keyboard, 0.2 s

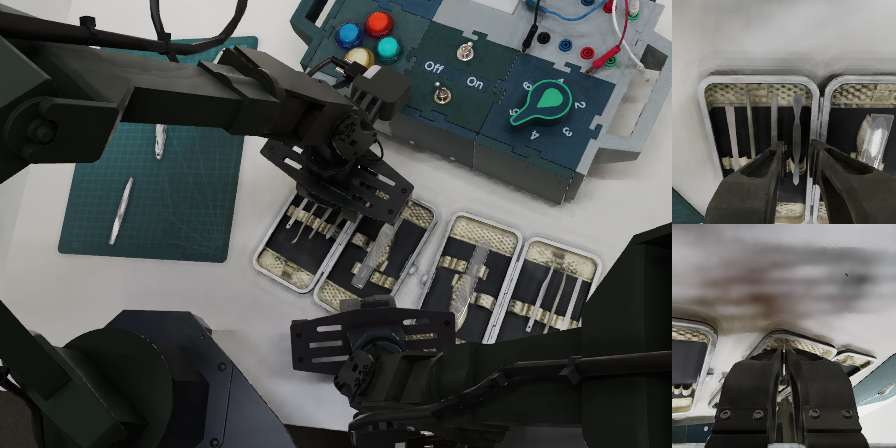R -102 696 121, -24 86 44, -97 -22 -8, 0. L -120 683 233, -10 99 -5, 85 6 -53, 13. Camera 712, -18 94 29, 98 18 0

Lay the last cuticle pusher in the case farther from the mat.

L> a5 r7 w2 x1
